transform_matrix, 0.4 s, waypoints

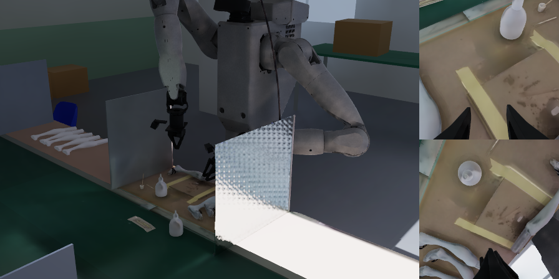R 432 -51 204, -2 -6 -100, -87 -50 5, 0. L 365 52 77, 64 -41 -64, -54 -84 0, 35. Camera 1650 1199 868, -71 -62 -34, -66 75 0
right matrix: 0.499 -0.866 -0.022 0.432 -0.866 -0.498 -0.057 -0.051 0.039 0.047 -0.998 0.204; gripper: 0.000
left matrix: 0.543 -0.540 0.644 0.365 -0.347 -0.842 -0.413 0.052 0.765 0.001 -0.644 0.077; gripper: 0.035

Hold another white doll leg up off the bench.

right matrix: 0.498 -0.866 -0.031 0.432 -0.867 -0.496 -0.052 -0.055 0.030 0.053 -0.998 0.200
left matrix: 0.559 -0.488 0.671 0.370 -0.299 -0.873 -0.385 0.061 0.773 0.015 -0.634 0.081; gripper: 0.036
